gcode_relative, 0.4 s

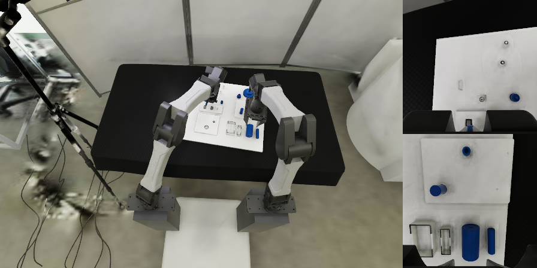R 340 -189 85, 17 -2 -99, -16 -99 -1, 44. L 485 17 67, 57 3 -82, -19 -97 -17, 6. Camera -175 28 955, 47 2 -88, 2 -100 -1

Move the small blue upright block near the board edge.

T1 G91 G1 X0.0 Y0.0 Z0.0 A0.0 B0.0 C0.0 S44.8
T2 G91 G1 X-5.0 Y-1.6 Z-14.4 A0.1 B0.1 C-0.3 S0.0
